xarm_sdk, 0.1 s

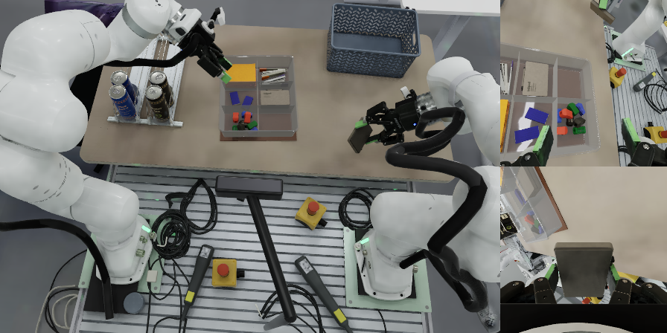R 286 -309 112, -5 77 -64, -36 -61 -70, 59. L 399 90 207, -28 -72 -64, -89 -6 46, 82. Camera -281 -1 1082, 41 2 -91, 6 -100 1
right.set_servo_cartesian([286.0, -309.1, 112.3, -132.3, 17.9, -11.7])
right.set_gripper_position(574)
left.set_servo_cartesian([399.1, 89.6, 206.6, 144.3, -38.2, -62.1])
left.set_gripper_position(797)

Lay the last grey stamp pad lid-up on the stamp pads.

right.set_servo_cartesian([303.4, -241.5, 132.0, -121.0, 4.6, -2.3])
right.set_gripper_position(468)
left.set_servo_cartesian([357.2, 57.8, 191.7, 125.1, -45.0, -46.7])
left.set_gripper_position(793)
